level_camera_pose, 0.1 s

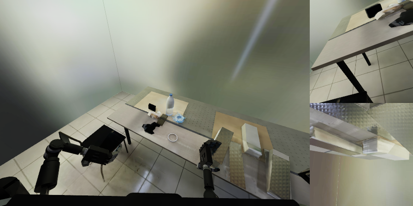R 469 803 351, 93 25 -28, -37 50 -78, 114, tips -114 -41 144, -160 -171 130, -136 -195 129, -108 -213 122. L -395 786 438, -26 34 91, 96 2 27, 114, tips -111 42 144, -161 174 130, -136 197 129, -109 216 121. Base. Camera 904, 1 61 79, 100 -1 0
R617701338593525472463550422114t500500500i500500500m500500500r500500500 L401697360474534591596502527114t500500500i500500500m500500500r500500500 B500500500

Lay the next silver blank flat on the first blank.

R619701339593524471463551423114t500499500 Lt499500500
